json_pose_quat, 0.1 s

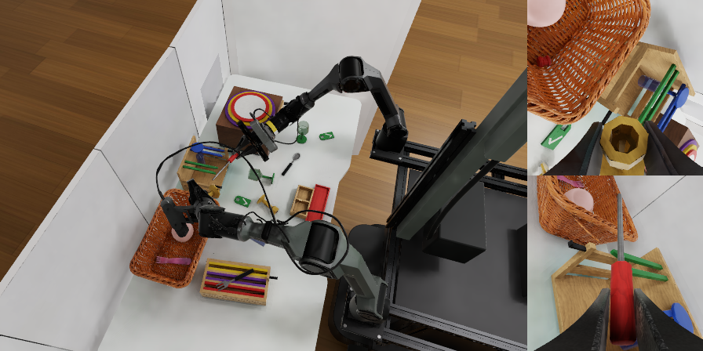R 486 -41 147, 57 78 -26, 67 -26 70, 15. L 516 180 200, 43 -51 -74, 57 -48 67, 28. Camera 206 568 1107, 15 -50 -85, -96 -29 0
{"right": {"position": [0.486, -0.041, 0.147], "rotation": [0.037, -0.510, -0.608, -0.607], "gripper": 0.015}, "left": {"position": [0.516, 0.180, 0.200], "rotation": [0.345, 0.855, 0.373, 0.102], "gripper": 0.028}}

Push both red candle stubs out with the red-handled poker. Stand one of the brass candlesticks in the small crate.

{"right": {"position": [0.485, -0.041, 0.148], "rotation": [0.036, -0.507, -0.610, -0.608], "gripper": 0.000}, "left": {"position": [0.495, 0.169, 0.204], "rotation": [0.281, 0.895, 0.310, 0.155], "gripper": 0.000}}
